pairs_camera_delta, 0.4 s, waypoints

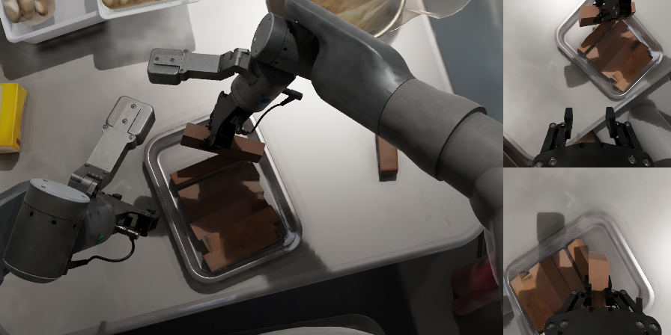R -62 -45 1170, -44 39 81, 12 -87 49, 15. L -152 52 1000, 16 -3 99, 92 37 -14, 41. Camera 1210, 0 -25 -97

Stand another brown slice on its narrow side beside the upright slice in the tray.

R: position x=-21 y=+3 z=+11 rotation rx=+11.0 ry=+1.6 rz=-19.1 grip=-2 | L: position x=+0 y=-1 z=+0 rotation rx=+0.2 ry=-0.1 rz=+0.1 grip=+2
